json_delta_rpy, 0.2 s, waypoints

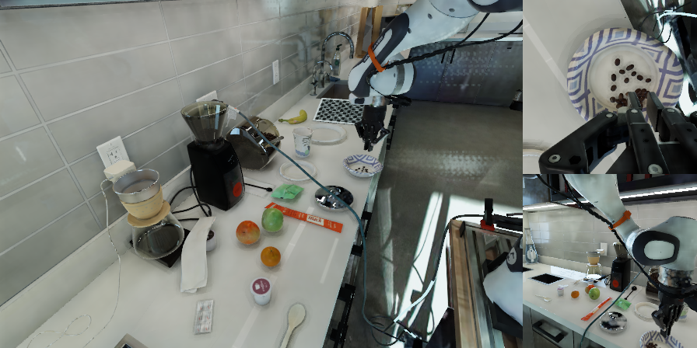R 400 -420 107, 0 2 -100, -89 46 1, 14. Camera 303 535 593, 43 -72 -54, -88 -47 -7

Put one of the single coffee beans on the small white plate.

{"arm": {"position": {"x": 6.2, "y": -21.1, "z": -37.4}, "rotation": {"roll": -1.1, "pitch": 0.1, "yaw": 9.6}}}
